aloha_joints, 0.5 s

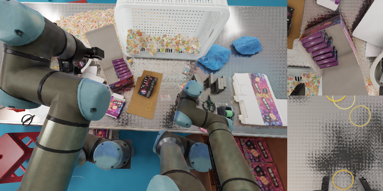R joints 70 -110 153 -135 -90 -105, 272 -160 34, 1 0 -100, -100 8 0, 37. L joints 74 -126 112 -103 -83 -15, 372 269 417, 46 1 -89, -2 100 0, 88. Camera 34 38 852, 37 2 -93, 1 -100 -2
[1.283, -2.202, 1.951, -1.793, -1.445, -0.260, 1.00, 1.217, -1.913, 2.677, -2.349, -1.567, -1.836, 0.42]

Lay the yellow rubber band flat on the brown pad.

[1.283, -2.202, 1.951, -1.793, -1.445, -0.260, 1.00, 1.217, -1.829, 2.710, -2.464, -1.567, -1.836, 0.43]
